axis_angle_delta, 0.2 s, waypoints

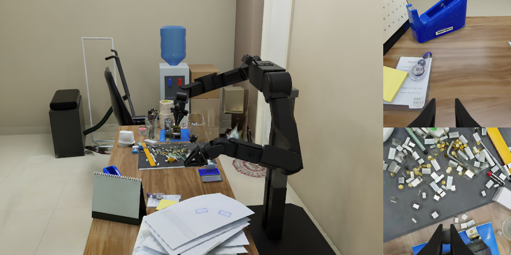R 454 -202 138, 22 38 -90, 95 -29 11, 8. L 434 326 135, 86 -3 -50, -3 -100 1, 20. Camera 533 1733 824, -8 -94 -34, -100 9 0

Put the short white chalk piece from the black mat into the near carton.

right position: -0.2 -5.3 0.5; rotation: -0.21 0.15 0.97 5.1; gripper: 0.2
left position: 0.0 0.0 0.0; rotation: 0.12 0.83 0.54 0.6; gripper: 2.0
